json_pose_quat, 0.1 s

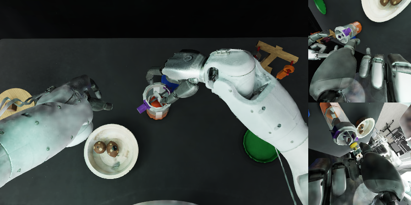R 458 -4 221, -24 45 -86, -87 -50 -1, 48, tips -58 -62 201, -54 -120 200, -26 -72 102, -8 -80 92, 10 -87 83. L 436 152 207, -11 -37 -92, 71 62 -34, 36, tips -47 75 194, -45 119 194, -23 77 100, -6 82 91, 13 89 80. Camera 243 18 951, 24 -1 -97, -3 -100 0
{"right": {"position": [0.458, -0.004, 0.221], "rotation": [0.137, -0.835, 0.483, 0.225], "gripper": 0.048, "thumb": [-0.058, -0.062, 0.201], "index": [-0.054, -0.120, 0.200], "middle": [-0.026, -0.072, 0.102], "ring": [-0.008, -0.080, 0.092], "little": [0.010, -0.087, 0.083]}, "left": {"position": [0.436, 0.152, 0.207], "rotation": [0.022, 0.389, 0.900, -0.198], "gripper": 0.036, "thumb": [-0.047, 0.075, 0.194], "index": [-0.045, 0.119, 0.194], "middle": [-0.023, 0.077, 0.100], "ring": [-0.006, 0.082, 0.091], "little": [0.013, 0.089, 0.080]}}

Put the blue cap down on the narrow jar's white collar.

{"right": {"rotation": [0.137, -0.835, 0.484, 0.224], "gripper": 0.050, "thumb": [-0.057, -0.063, 0.201], "index": [-0.053, -0.120, 0.200]}, "left": {"position": [0.436, 0.155, 0.207], "rotation": [0.022, 0.391, 0.899, -0.199], "gripper": 0.039}}
